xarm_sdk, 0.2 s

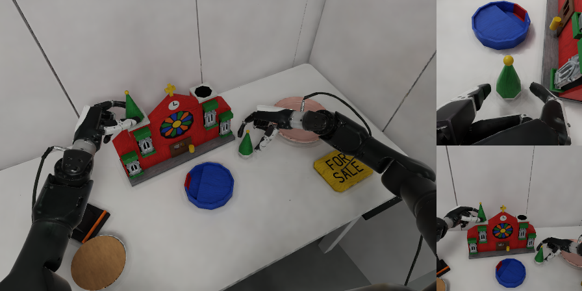R 554 -204 49, -16 69 -71, 97 23 1, 58, tips -11 111 179, -9 191 179, -9 118 108, -35 125 113, -59 129 105. L 662 88 220, 5 -96 -26, 100 4 4, 37, tips 8 120 181, 8 180 179, 12 122 112, 39 125 116, 64 129 106. Camera 92 140 789, 53 -28 -80, -46 -89 0
right.set_servo_cartesian([553.8, -203.5, 48.5, 179.5, -45.1, 103.7])
right.set_gripper_position(477)
right.move_thumb(-10.5, 110.6, 179.0)
right.move_index(-8.7, 191.0, 179.0)
right.move_middle(-8.8, 118.3, 108.1)
right.move_ring(-34.5, 125.3, 113.0)
right.move_little(-58.8, 128.8, 105.5)
left.set_servo_cartesian([661.7, 88.0, 219.9, 171.8, 74.7, 84.3])
left.set_gripper_position(305)
left.move_thumb(8.4, 120.0, 181.3)
left.move_index(8.3, 180.0, 179.3)
left.move_middle(11.8, 121.5, 112.1)
left.move_ring(39.0, 125.1, 115.5)
left.move_little(64.0, 129.0, 105.7)

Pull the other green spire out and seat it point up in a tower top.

right.set_servo_cartesian([550.5, -193.0, 37.7, 180.5, -45.1, 103.0])
right.set_gripper_position(148)
right.move_thumb(-8.8, 120.5, 177.7)
right.move_index(-7.0, 179.1, 178.1)
left.set_servo_cartesian([661.1, 96.8, 224.3, 171.9, 74.3, 84.3])
left.set_gripper_position(467)
left.move_thumb(9.1, 113.9, 182.4)
left.move_index(9.0, 185.6, 179.9)
